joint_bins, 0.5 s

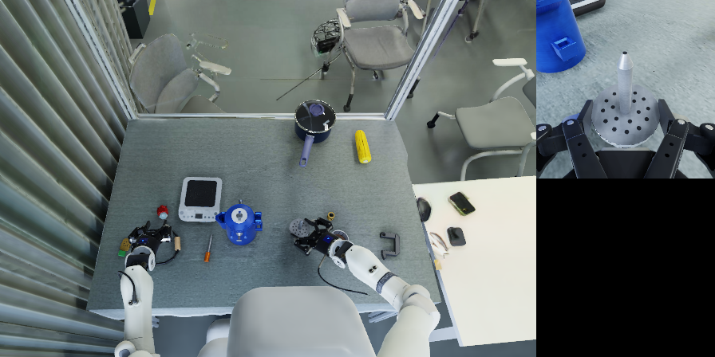R joints -34 -30 69 -66 43 -9 0, 470 -125 51, 61 61 -50, 71 -71 0, 73. L joints -8 17 6 -74 -68 -9 -32, 490 374 74, 82 0 -57, 0 100 0, 57. Camera 45 15 1211, 48 -3 -88, -3 -100 1

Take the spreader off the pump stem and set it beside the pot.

125 111 122 90 119 139 151 196 128 128 128 128 128 128 128 162
